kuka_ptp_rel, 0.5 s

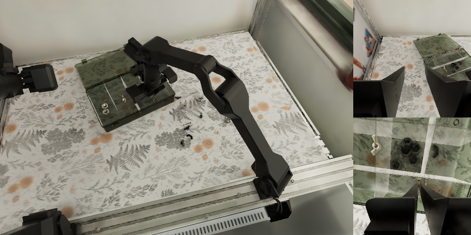R joints 35 137 120 -64 0 10, 414 -19 50, 14 9 -99, 41 -91 -3, 2. L joints -1 71 74 -46 0 0, 352 300 282, 74 -1 -67, -2 -100 -1, 35. Camera -119 7 716, 52 -12 -84, -23 -97 0

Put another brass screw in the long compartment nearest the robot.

R: PTP_REL {A1 0.02, A2 0.52, A3 -4.17, A4 4.69, A5 0.00, A6 0.01}
R: GRIP(0.0)
L: GRIP(35.1)
